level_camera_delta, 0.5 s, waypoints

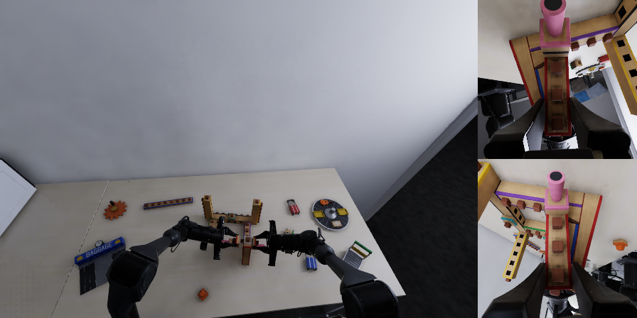R 94 827 323, -77 60 22, -9 23 -97, 31. L 2 840 336, 86 51 4, 9 -22 97, 31. Camera 971, 2 72 69, 100 -2 0

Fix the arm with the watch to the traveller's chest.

R500500500500500500487 L501504494495500498487
